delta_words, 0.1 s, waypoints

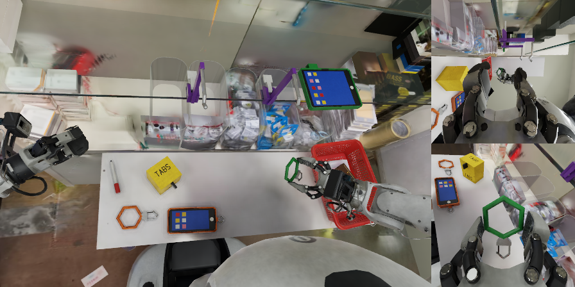R 372 648 190, -85 32 41, 33 -28 90, 66. L -184 613 231, 78 0 63, 0 -100 0, 37. Camera 855, 20 91 36, 98 -22 0

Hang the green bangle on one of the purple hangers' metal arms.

R left 15 up 38 away 18 tipaway 4 cw 7 tipleft 11 close 7 L right 0 tipaway 0 close 1
